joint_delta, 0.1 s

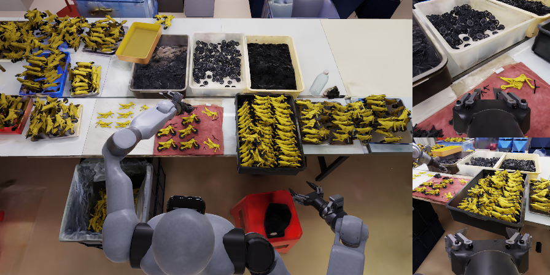R joints -132 49 108 121 51 -35 -55, 300 -451 206, 74 32 -59, 39 -92 -1, 90. L joints -30 -73 97 -46 -111 18 7, 812 63 63, 61 -39 -69, -54 -84 0, 29. Camera -85 -47 1274, 49 1 -87, 5 -100 1

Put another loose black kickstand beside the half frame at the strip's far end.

L516481501537501500514501
